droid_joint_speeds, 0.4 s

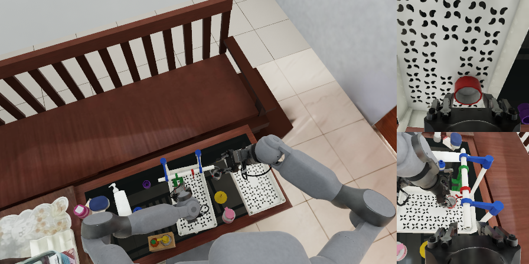R joints 1 41 -44 100 17 -22 -55, 468 -26 312, 10 58 -81, 95 19 25, 34. L joints 19 -56 62 -93 74 12 68, 442 148 47, 48 18 -86, -35 94 0, 52. Camera 65 52 1461, 44 -1 -90, -3 -100 -1

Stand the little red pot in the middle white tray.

[0.00, 0.00, 0.00, 0.00, 0.00, 0.00, 0.00, 0.61, 0.00, 0.00, 0.00, 0.01, -0.02, -0.02, -0.02, 0.22]
